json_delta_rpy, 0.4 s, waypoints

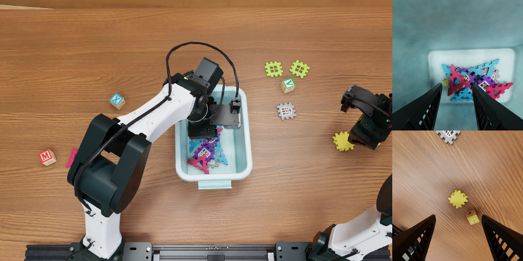R 305 -374 105, 6 10 -99, 77 -63 -2, 77. L 324 4 55, 1 -28 -96, -100 1 -2, 51. Camera 13 33 896, 34 1 -94, 0 -100 -1

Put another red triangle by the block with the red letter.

{"left": {"position": {"x": -3.7, "y": 3.3, "z": -24.3}, "rotation": {"roll": 0.8, "pitch": 0.0, "yaw": -2.3}, "grip": 0.51}}
